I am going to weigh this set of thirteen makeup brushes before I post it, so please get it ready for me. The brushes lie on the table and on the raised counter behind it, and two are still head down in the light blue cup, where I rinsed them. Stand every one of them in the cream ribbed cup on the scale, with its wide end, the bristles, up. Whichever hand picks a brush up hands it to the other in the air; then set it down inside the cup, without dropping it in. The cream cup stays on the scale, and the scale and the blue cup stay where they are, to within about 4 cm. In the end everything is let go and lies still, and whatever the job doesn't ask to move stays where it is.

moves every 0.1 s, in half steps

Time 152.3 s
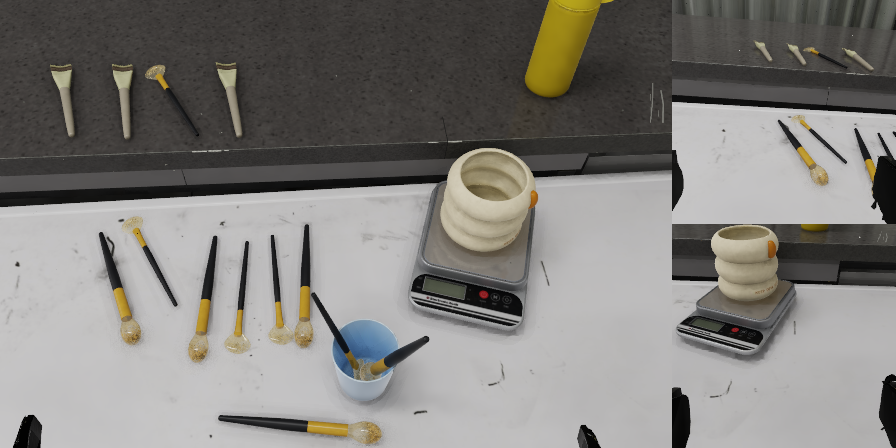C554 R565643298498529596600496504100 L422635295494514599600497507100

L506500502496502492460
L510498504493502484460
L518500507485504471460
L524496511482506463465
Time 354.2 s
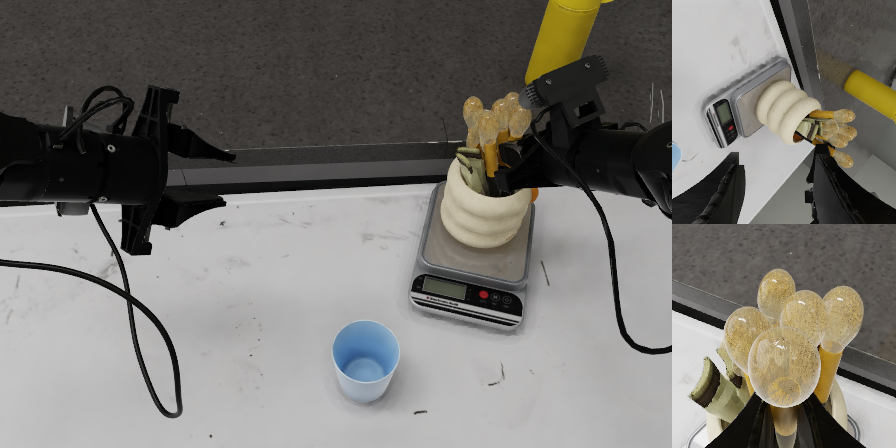C554 R545633372469561572591497542013 L473615349563563545522429567036

R486528489494492500500
R486528489496492500500
R486522489496494502515
R484516489496494502515
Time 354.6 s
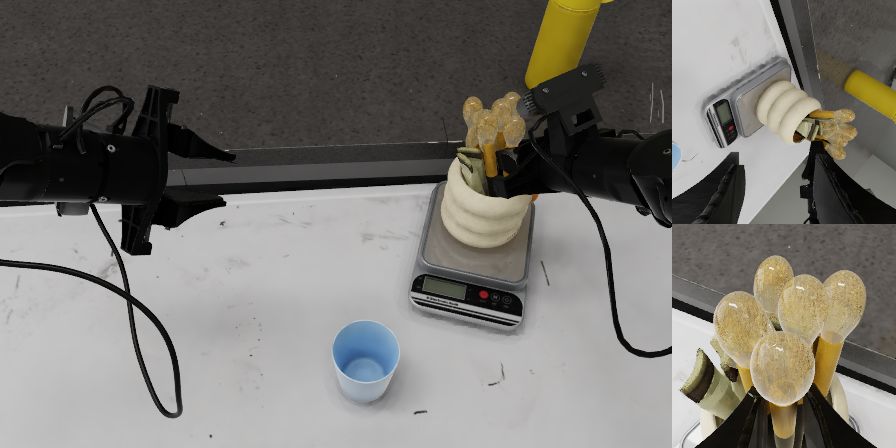C554 R546635373469561573591496542023 L473615349563563545522429567036

R484512489494492502508
R483512487494492502500
R481514487492492504500
R481512487492492504500
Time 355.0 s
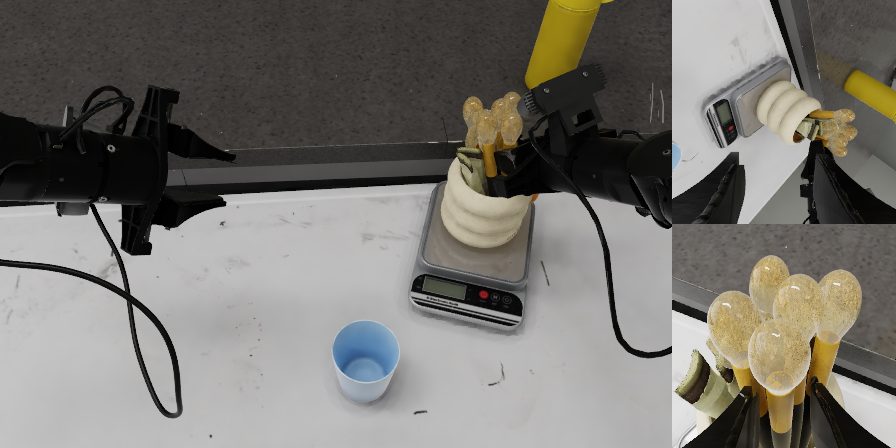C554 R546635373470561573591495541027 L473615349563563545522429567036

R491496474494492502500
R502476462496492502500
R514456449496496502511
R527438441498498502511
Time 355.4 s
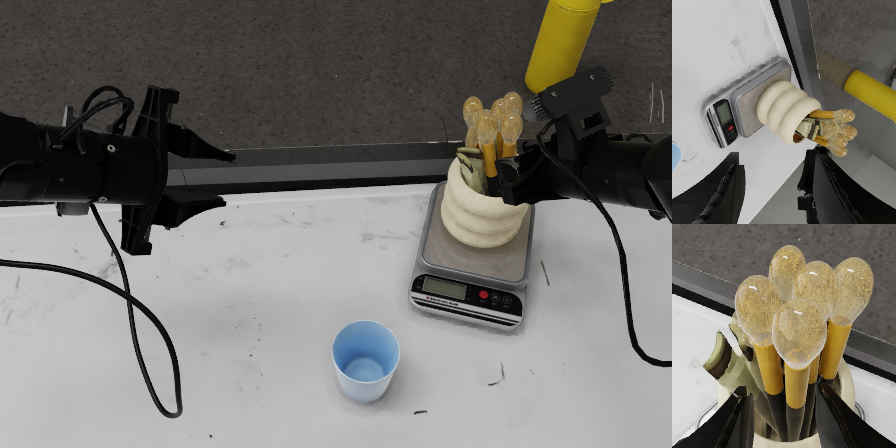C554 R546632367467563570590498544035 L473615349563563545522429567036

R533448431496506500505
R536464422492512500500
R533480427490514500500
R533486427490520500500
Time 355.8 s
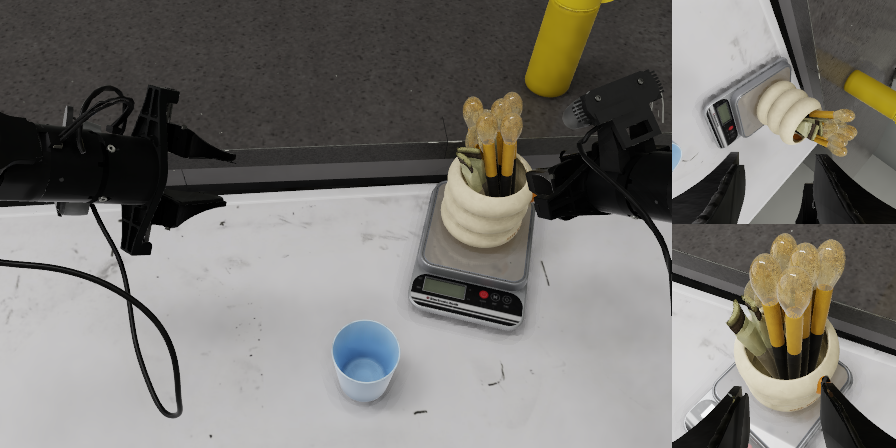C554 R552625356471565570592498539038 L473615349563563545522429567036

R535488426492526502500
R535490430494528502500
R535488432500528502500
R537486430504530500500
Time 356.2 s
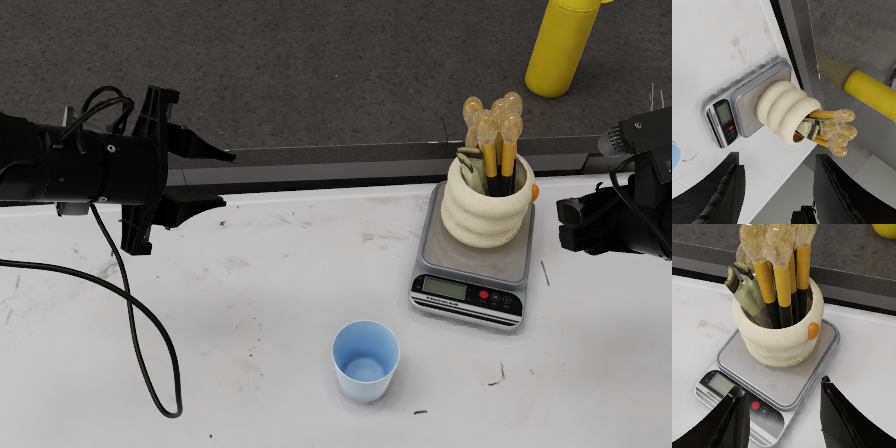C554 R556622343481567572597500525038 L473615349563563545522429567036

R533484437506528500500
R535482442510528498500
R535480446512528499500
R534482452514524499500
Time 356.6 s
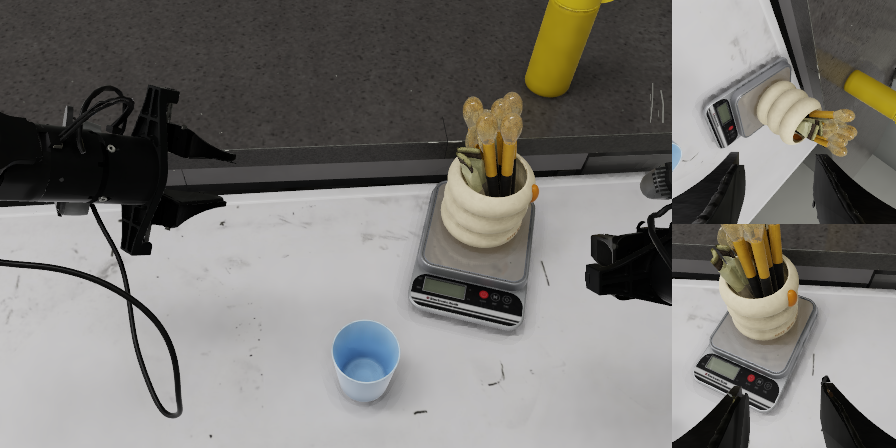C554 R561618330492564576599500511038 L473615349563563545522429567036

R532486461514522497500
R527492473512518497500
R525496481510514496500
R523496489510512496500
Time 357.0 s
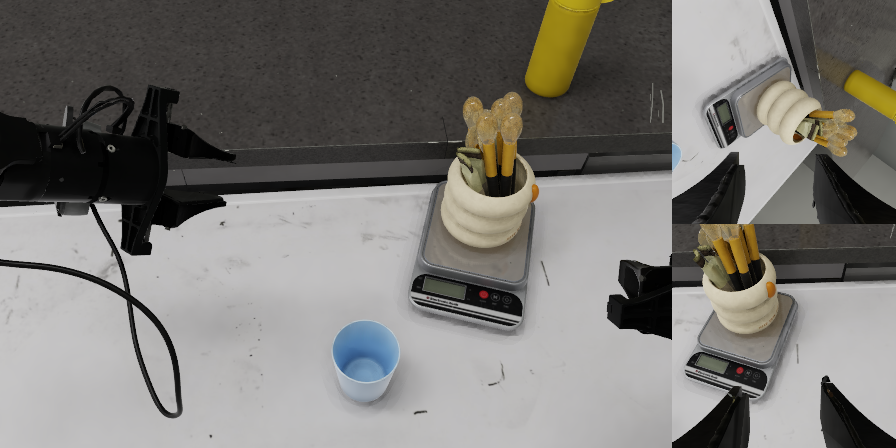C554 R564616323499561579600501501038 L473615349563563545522429567036

R518496497508508496500
R516498503508506494500
R516500505506506494500
R516502503506506494500
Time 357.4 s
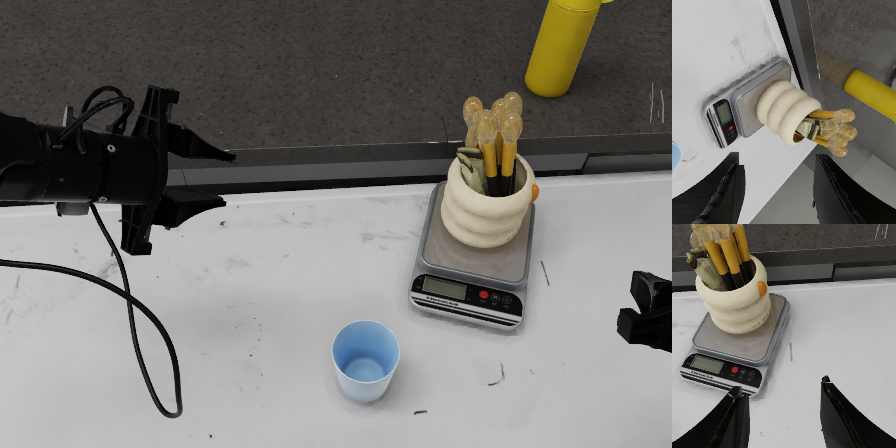C554 R566616320502559581600501497038 L473615349563563545522429567036

R516500503506506494500
R516500503506506494500
R514500509506504494500
R509502514504502494500
